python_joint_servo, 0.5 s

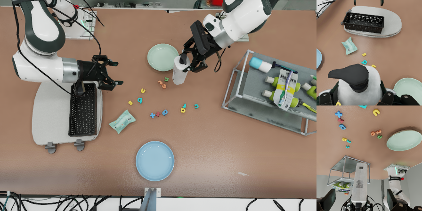R joints 9 10 10 -111 60 110 64, 497 -135 329, -24 80 -55, -96 -29 -1, 89. L joints -78 -13 42 -134 -37 150 68, 449 127 329, 13 -65 -75, -97 -24 4, 67. Camera 882 21 1035, -33 0 -95, 0 100 1
right.servo_j([0.161, 0.179, 0.174, -1.939, 1.055, 1.911, 1.113])
right.gripper.move(0.089)
left.servo_j([-1.369, -0.232, 0.740, -2.345, -0.639, 2.619, 1.186])
left.gripper.move(0.067)

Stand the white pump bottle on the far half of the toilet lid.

right.servo_j([0.233, 0.102, 0.263, -2.160, 1.510, 2.179, 0.973])
left.servo_j([-1.411, 0.116, 0.802, -2.027, -0.958, 2.333, 1.540])
left.gripper.move(0.026)
